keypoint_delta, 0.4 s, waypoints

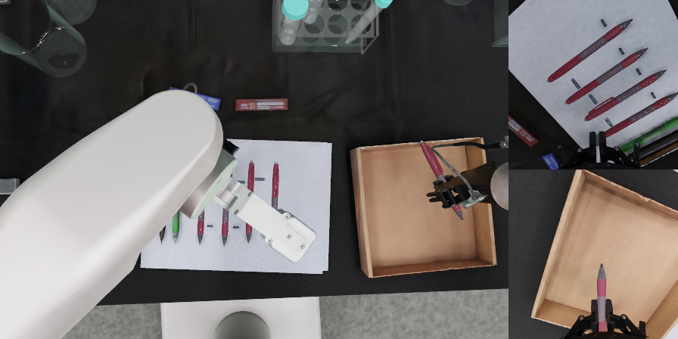R 295 530 -2, -1 100 1, -89 0 -46, 9. L -48 539 19, 5 100 0, -59 3 -80, 4. Camera 594, 2 100 4, 100 -2 0

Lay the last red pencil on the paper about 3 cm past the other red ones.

R503487499498500484509500511 L604509480520500500495501500
